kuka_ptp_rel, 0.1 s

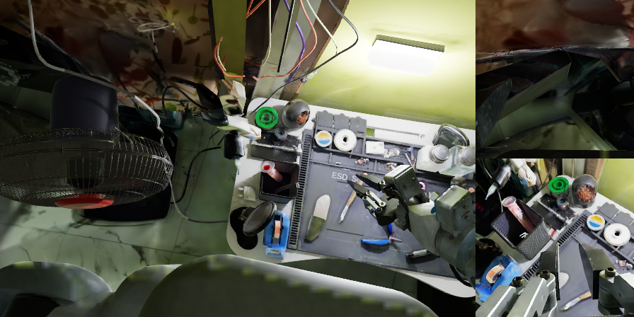R joints -125 18 67 142 61 -36 -10, 301 -150 192, 43 55 -72, 74 -67 -8, 20. L joints 85 -25 -65 -83 -15 35 71, 424 564 161, 50 -30 -82, -51 -86 0, 101. Camera 107 36 974, 23 5 -97, 21 -98 0

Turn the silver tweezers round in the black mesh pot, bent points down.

R: PTP_REL {A1 -1.67, A2 -4.63, A3 1.47, A4 -0.23, A5 2.53, A6 1.04, A7 2.17}
